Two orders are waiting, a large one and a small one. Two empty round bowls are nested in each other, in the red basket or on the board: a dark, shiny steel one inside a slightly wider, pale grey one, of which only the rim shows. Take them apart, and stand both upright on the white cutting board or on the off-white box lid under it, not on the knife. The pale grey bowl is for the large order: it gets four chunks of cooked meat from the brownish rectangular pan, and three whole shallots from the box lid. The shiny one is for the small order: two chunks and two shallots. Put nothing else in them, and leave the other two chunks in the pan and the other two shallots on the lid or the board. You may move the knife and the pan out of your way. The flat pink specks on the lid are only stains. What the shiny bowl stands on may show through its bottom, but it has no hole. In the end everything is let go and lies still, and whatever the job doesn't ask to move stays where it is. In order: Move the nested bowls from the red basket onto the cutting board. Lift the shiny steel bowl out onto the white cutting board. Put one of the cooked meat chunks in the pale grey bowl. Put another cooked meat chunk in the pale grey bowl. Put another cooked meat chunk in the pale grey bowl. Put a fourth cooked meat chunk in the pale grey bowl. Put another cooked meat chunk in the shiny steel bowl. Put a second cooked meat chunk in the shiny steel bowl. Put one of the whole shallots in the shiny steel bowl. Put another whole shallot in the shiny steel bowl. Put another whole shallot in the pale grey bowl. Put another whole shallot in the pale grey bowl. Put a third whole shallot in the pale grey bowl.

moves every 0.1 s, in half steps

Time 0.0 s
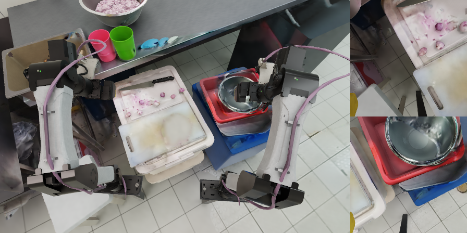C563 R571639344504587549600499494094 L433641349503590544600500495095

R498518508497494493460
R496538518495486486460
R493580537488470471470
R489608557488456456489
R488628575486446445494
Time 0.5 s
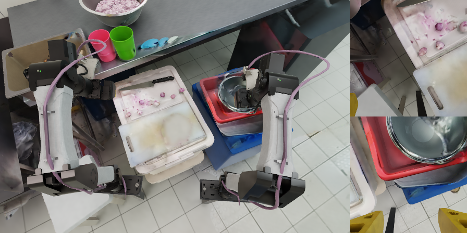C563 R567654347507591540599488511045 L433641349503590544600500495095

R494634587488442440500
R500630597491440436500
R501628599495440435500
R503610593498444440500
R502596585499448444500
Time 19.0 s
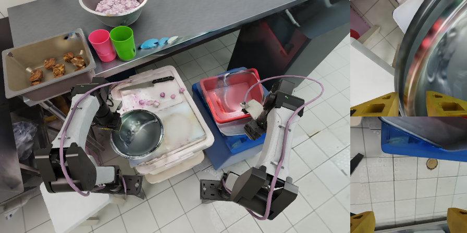C563 R582670324514598515583480553060 L437683331501600496599498487016

L497498503504500501477
L498498501502502500491
L496500501501500502492
L496500501501502502492
L496500501
L496500501
L496500501
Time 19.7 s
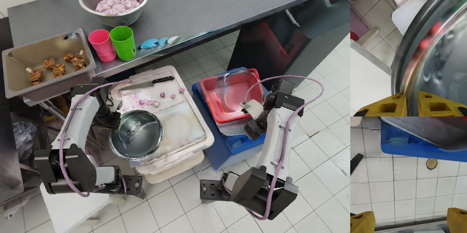C563 R582670325514598515583480553060 L438682331502600497599498486009

L496500501
L496500501
L496500501
L496500501
hold
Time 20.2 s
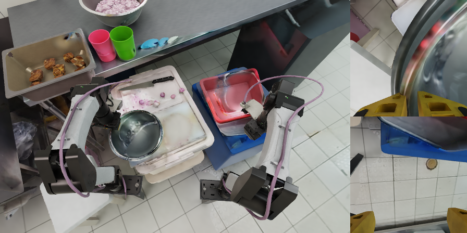C563 R582670325514598515583480553060 L438682331502600498599498485009

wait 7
L498490500499498496492
L499480498496498489492
L500458492506500485492
L510436484515504479492
L525404471533508475492
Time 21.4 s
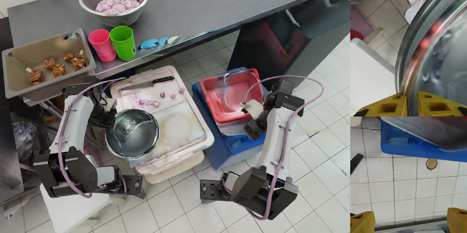C563 R582670325514598515583480553060 L433678331501600502599499488008

L536376459548512470492
L558368456557516466492
L574374458558518462492
L612400494536528461492
L639418529515534462492
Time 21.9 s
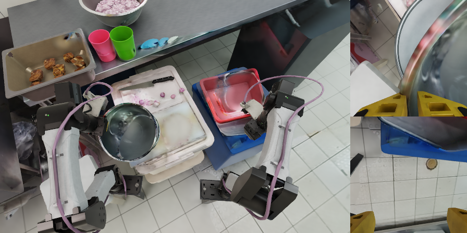C563 R582670325514598515583480553060 L438656324507594534598500480008

L669446567494538466492
L678470581481528469492
L678484583473518473492
L673484584476512478492
L673486584479514476492
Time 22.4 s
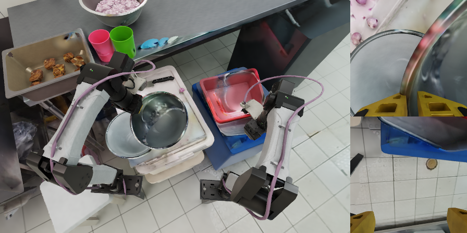C563 R582670325514598515583480553060 L469654341518597516590490458008

L676494583475520476492
L661528565470518479492
L648554543467514484492
L614574513461508491492
L592578503460502497492
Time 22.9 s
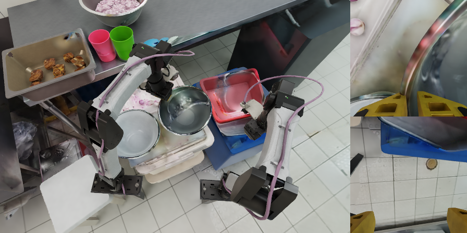C563 R582670325514598515583480553060 L493666358516599500586486451008

L565562493466500496492
L549544485473498494492
L537514476480498489492
L535496473485498484492
L535492475487500485492
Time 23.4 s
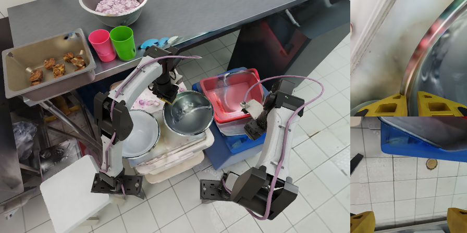C563 R582670325514598515583480553060 L495675359512599493587486454008

L535492475487500485492
L535492475487500485492
L533492475487500485492
L533492475487500485492
L527492480489500487492
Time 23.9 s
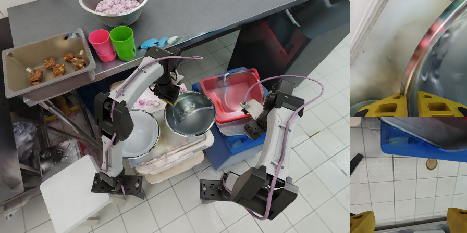C563 R582670325514598515583480553060 L498674358514599491587483454008

L520494484490500489492
L513496491494500492492
L506500493495500495492
L503502497
hold
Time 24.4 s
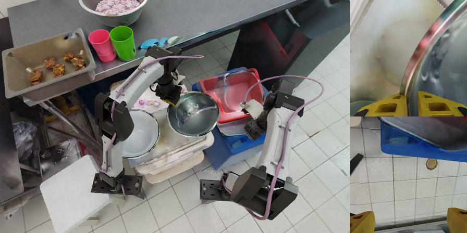C563 R582670325514598515583480553060 L500673356519597487586477455008

hold
L498504501
L498502501
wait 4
L495516505502500509492
L491528510505500514492
L487548520507500524492
L484560525511500531492
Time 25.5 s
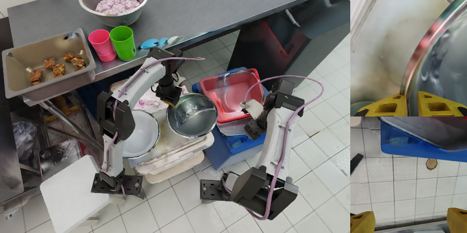C563 R582670325514598515583480553060 L499677357513598487587482454008

L486558523510500527492
L487548520510500519492
L490534516510498511492
L492528515509498506492
L495518511507498504492
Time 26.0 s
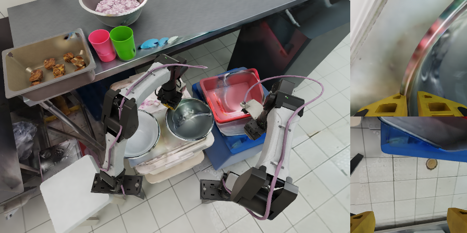C563 R582670325514598515583480553060 L498686358505599488588490454008

L497508512507500504492
L496504509507500504492
L494504509507500506492
L492504506507500506524
L492504506507500506524
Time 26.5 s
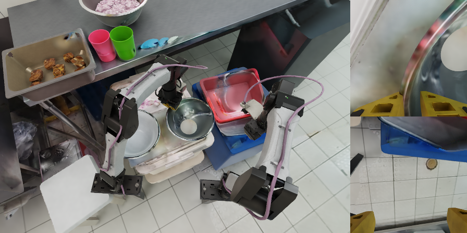C563 R582670325514598515583480553060 L498687359506599489588490454022

L492504506505500505518
L495498505
L497496503
L498496501
L500496500
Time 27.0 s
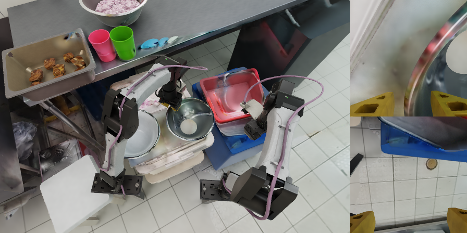C563 R582670325514598515583480553060 L498688360503600491588493454031

L500496500
L500496500
L500496498
L500496498
L500496500
L500496500
hold
L500496500
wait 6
L500478500
L500458500
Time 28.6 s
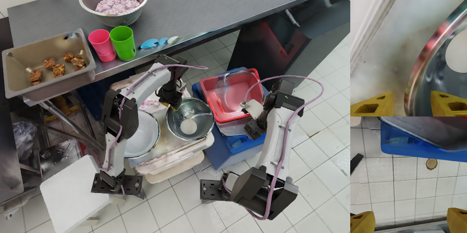C563 R582670325514598515583480553060 L498685360504600492588493454031

L492420500507500496500
L479398493512500493500
L433396486518486494539
L397394486524474495539
L360406491527460500520
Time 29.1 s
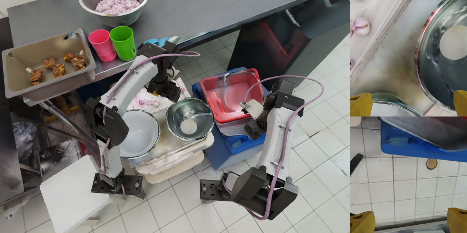C563 R582670325514598515583480553060 L489664359511599505591493459070

L347422496528454505500
L350436499525452508500
L352440502525452508500
L353438504527452508500
L351436504527452506500
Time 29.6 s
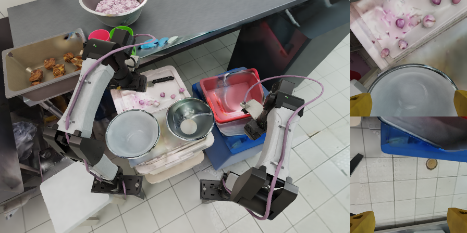C563 R582670325514598515583480553060 L459646358504596528600499490070

L352434502527454506500
L351430504527454506500
L351428514534452506500
L349428520537448507500
L346440533531458509500
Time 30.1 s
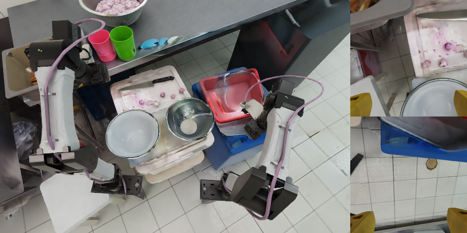C563 R582670325514598515583480553060 L427632356489589544596499528070

L344444551526470510500
L342460576520478511500
L345484591513484507500
L367502594509490506500
L383506587509492506500
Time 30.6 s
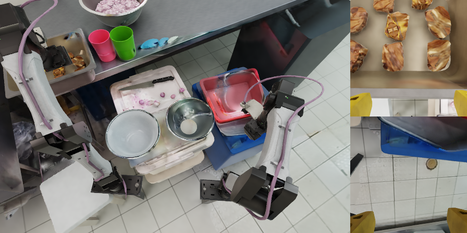C563 R582670325514598515583480553060 L396624367473583549587500549070

L416506566507496504500
L439504551507498504500
L466510531
L481514520
L487514520
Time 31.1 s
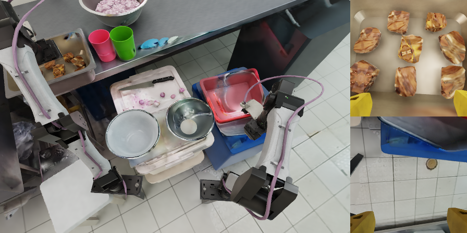C563 R582670325514598515583480553060 L388624372470581551586499551070

L487514520
L487512522
L487514522
L487514522
L490508518
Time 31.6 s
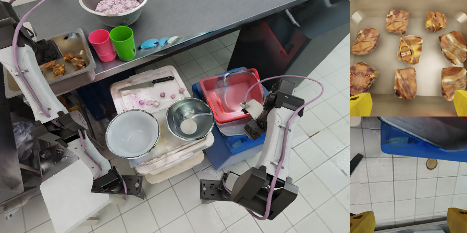C563 R582670325514598515583480553060 L387625373471581551586499550070

L493502513
L496500507
L497502503
hold
hold
